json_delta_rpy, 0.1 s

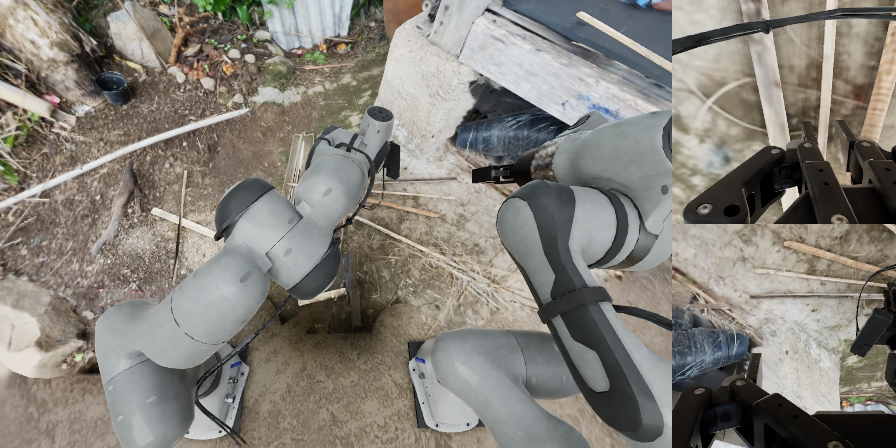R 349 -357 394, 49 0 -87, -1 100 -1, 88. L 575 -115 20, 1 7 -100, -99 14 0, 20. Camera -6 -5 903, 44 -2 -90, -2 -100 2

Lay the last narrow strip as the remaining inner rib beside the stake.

{"left": {"position": {"x": -4.7, "y": 14.8, "z": 19.4}, "rotation": {"roll": 0.2, "pitch": -0.1, "yaw": -3.3}, "grip": 0.39}}
